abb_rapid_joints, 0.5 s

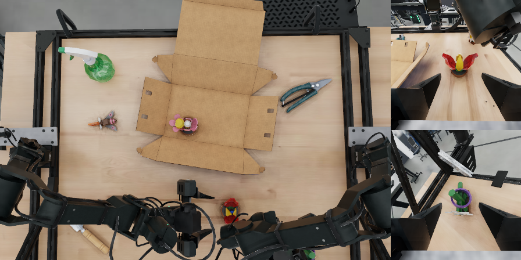R joints 26 126 84 -80 -44 -99, -236 -252 75, -45 -65 -61, -50 75 -44, 72. L joints -24 118 56 29 -20 -14, -154 -24 64, -1 -86 -50, -100 0 2, 79. Camera -1 -3 847, 9 2 -100, 0 -100 -2
T_ROB_R: MoveAbsJ [26.3,125.8,83.5,-80.1,-43.6,-98.9], vmax, fine, tool0;
T_ROB_R: g_MoveTo 71.9;
T_ROB_L: MoveAbsJ [-24.1,118.5,56.1,29.2,-20.4,-13.7], vmax, fine, tool0;
T_ROB_L: g_MoveTo 79.3;

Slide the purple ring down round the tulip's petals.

T_ROB_R: MoveAbsJ [31.3,126.0,77.2,-71.2,-45.9,-96.0], vmax, fine, tool0;
T_ROB_L: g_MoveTo 79.4;
